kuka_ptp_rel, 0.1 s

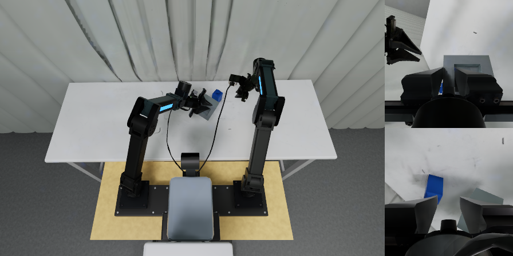R joints -8 136 122 -72 -25 -79, 485 -244 163, 12 41 -90, -95 31 1, 33. L joints -26 129 83 -1 45 -71, 421 -95 146, 12 -85 -51, -37 44 -82, 21. Camera -186 -13 1081, 46 1 -89, 0 -100 -1

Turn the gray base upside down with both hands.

R: PTP_REL {A1 -0.93, A2 -0.25, A3 -0.04, A4 -1.50, A5 -0.07, A6 -2.75}
R: GRIP(20.5)
L: PTP_REL {A1 -0.40, A2 0.64, A3 1.35, A4 -1.45, A5 1.15, A6 7.49}
L: GRIP(0.0)
